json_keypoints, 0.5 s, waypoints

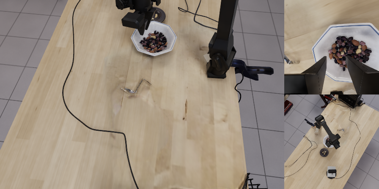R 278 -101 94, -8 20 -98, -36 -92 -16, 33. Camera 247 418 597, 3 -45 -89, -100 -7 0
{"arm": {"points": [287.8, -125.8, 211.0, 287.7, -76.9, 98.3, 268.6, -125.5, 89.7]}}

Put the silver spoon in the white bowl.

{"arm": {"points": [321.0, 5.4, 205.8, 279.5, 54.3, 100.8, 306.1, 10.4, 83.8]}}
